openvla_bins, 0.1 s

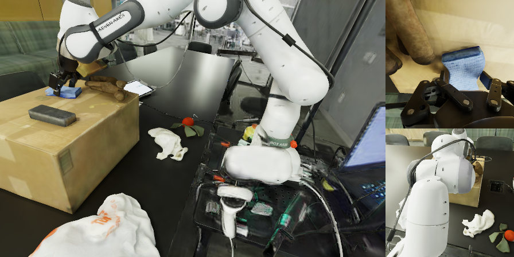R -520 -151 757, -50 70 51, -16 51 -84, 78. Camera 629, 14 -84 -53

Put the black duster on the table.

132 122 124 128 128 127 255
